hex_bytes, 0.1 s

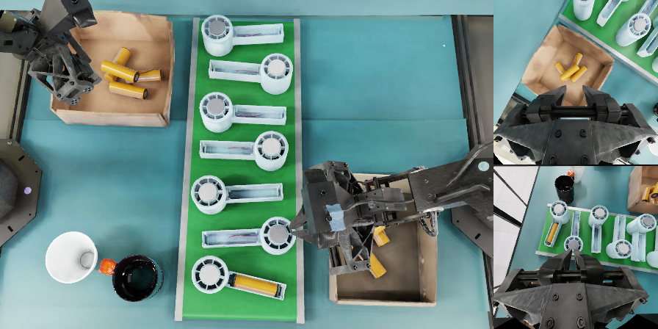R 74 655 86, -64 77 -10, -15 0 99, 0. L -275 664 360, 34 91 22, 53 1 -85, 38. Camera 781, -1 96 27, 100 1 0

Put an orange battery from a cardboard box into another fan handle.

800800800800800800FFF8157EB8277A07FA8D46B4
